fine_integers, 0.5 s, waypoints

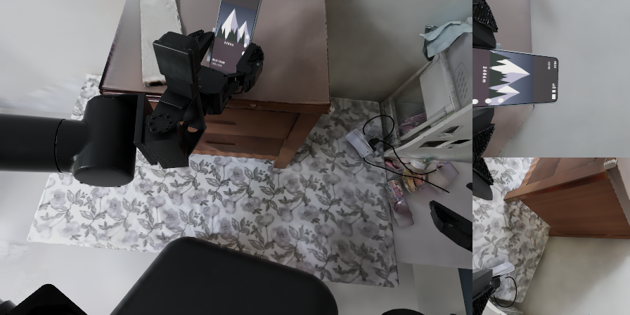R 265 -432 433, 73 33 -60, 42 -91 2, 82. L 518 14 566, 93 -34 -14, -34 -94 5, 73. Camera 163 -2 931, 31 1 -95, 3 -100 0
26549,-43239,43313,-25941,-5788,-13085,8240,51818,1405,56606,21652,-3344,18709,7305

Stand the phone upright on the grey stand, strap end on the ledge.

26549,-43239,43313,-25941,-5788,-13085,8240,52018,1292,56333,22099,-3411,18293,8240
